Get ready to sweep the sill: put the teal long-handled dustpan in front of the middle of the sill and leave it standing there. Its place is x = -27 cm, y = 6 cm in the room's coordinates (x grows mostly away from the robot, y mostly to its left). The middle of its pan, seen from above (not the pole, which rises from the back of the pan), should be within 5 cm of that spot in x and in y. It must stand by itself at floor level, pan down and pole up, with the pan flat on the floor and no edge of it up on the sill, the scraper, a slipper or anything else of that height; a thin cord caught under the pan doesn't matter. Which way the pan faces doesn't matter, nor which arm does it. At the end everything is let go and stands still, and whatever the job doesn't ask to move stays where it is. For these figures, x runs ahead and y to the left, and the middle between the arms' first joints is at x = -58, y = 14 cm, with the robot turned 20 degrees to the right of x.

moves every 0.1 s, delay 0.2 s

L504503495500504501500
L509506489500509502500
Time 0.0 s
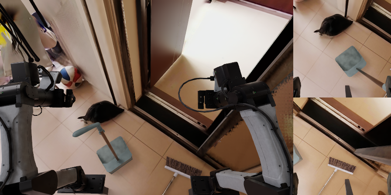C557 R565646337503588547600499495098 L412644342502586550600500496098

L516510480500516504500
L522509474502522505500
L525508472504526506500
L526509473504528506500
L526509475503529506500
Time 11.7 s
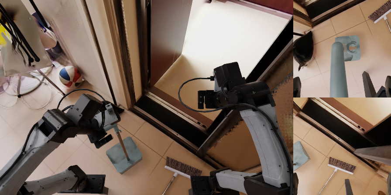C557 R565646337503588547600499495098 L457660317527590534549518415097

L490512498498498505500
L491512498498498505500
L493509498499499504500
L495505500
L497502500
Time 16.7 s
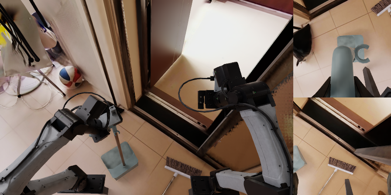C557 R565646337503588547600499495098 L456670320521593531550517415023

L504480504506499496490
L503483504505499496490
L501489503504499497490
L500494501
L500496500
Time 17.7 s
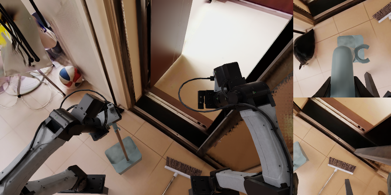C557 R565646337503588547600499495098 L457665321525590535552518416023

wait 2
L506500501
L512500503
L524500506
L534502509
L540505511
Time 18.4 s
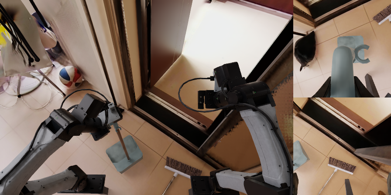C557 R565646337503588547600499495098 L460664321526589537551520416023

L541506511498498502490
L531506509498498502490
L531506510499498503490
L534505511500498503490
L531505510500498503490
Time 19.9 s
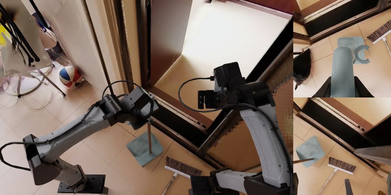C557 R565646337503588547600499495098 L495666332529588537551518416023

L498528498498499507490
L498529498498500507490
L496528497498500507490
L495528497497500507490
L495526497497500507490
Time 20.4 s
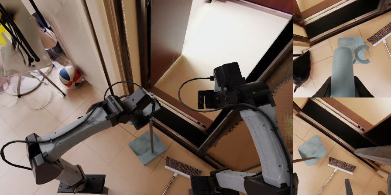C557 R565646337503588547600499495098 L496669332530588537551518416023

L495523497498500507490
L496522497498500506490
L496521497498500506490
L495521497498500506490
L495521497498500507490
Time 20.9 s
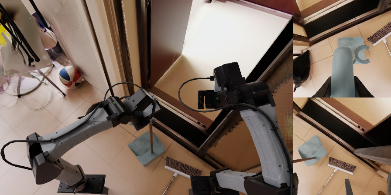C557 R565646337503588547600499495098 L496670332530588537551518416023

L495518497498500506490
L496512498499499504490
L496507499499499503490
L496507500499499503490
L496507500
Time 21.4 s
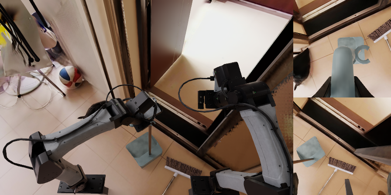C557 R565646337503588547600499495098 L496673332527589536550519415023

L496507500
L496506500
L496506500
L497506500499499502527
L497506500499499502528
L498504500499500501522
L504495500
L504492500500501496500
L505492500500501496500
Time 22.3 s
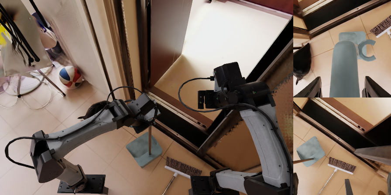C557 R565646337503588547600499495098 L494677331522591535550521416050

L502484496500501497540
L499476493500501497540
L496460488501501496527
L495446485502501494509
L496443485503501493500
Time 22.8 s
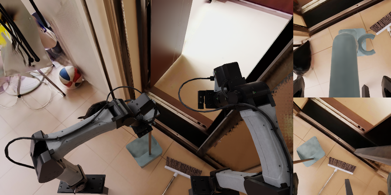C557 R565646337503588547600499495098 L492675330518592533549520415094

L498447485503501492500
L501465490502501494500
L502478494502500495500
L503486496502501496500
L503488496502501496500
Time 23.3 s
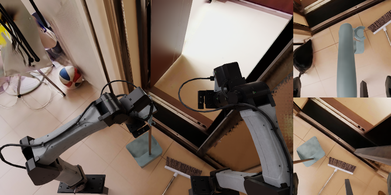C557 R565646337503588547600499495098 L490661326521591534550520416097

L503488496502501496500
L503488496501501496500
L502488497501501497500
L501491498501500497500
L501495498
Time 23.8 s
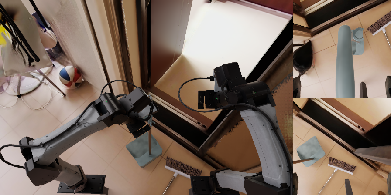C557 R565646337503588547600499495098 L490659326523591535550520416097

hold
hold
hold
hold
hold
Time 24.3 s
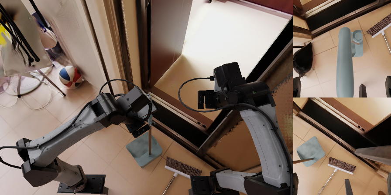C557 R565646337503588547600499495098 L490658325525590536551519416097

hold
hold
hold
hold
hold
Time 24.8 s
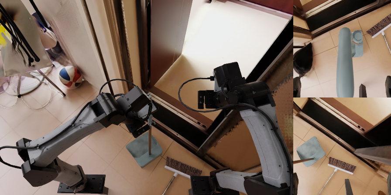C557 R565646337503588547600499495098 L490658325525590536551519416098

hold
hold
hold
hold
hold
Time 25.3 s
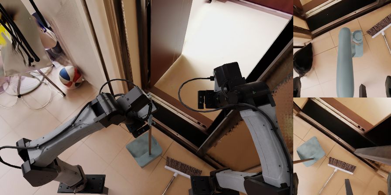C557 R565646337503588547600499495098 L490658325525590536551519416098

done
